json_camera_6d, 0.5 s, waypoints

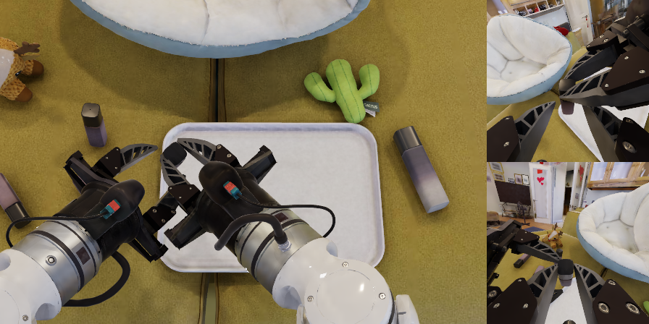R -77 -4 818, -62 -53 58, 73 -65 19, 26. L -99 8 835, 51 -49 70, 66 75 4, 44. Camera 895, 0 -44 -90
{"right": {"position": [-0.077, -0.004, 0.818], "rotation": [-0.277, -0.544, -0.792, 0.732, -0.654, 0.193], "gripper": 0.026}, "left": {"position": [-0.099, 0.008, 0.835], "rotation": [0.549, -0.443, -0.709, 0.659, 0.751, 0.041], "gripper": 0.044}}

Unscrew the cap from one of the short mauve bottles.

{"right": {"position": [-0.076, -0.004, 0.818], "rotation": [-0.277, -0.545, -0.791, 0.732, -0.653, 0.193], "gripper": 0.011}, "left": {"position": [-0.089, -0.003, 0.847], "rotation": [0.549, -0.446, -0.707, 0.663, 0.747, 0.044], "gripper": 0.011}}
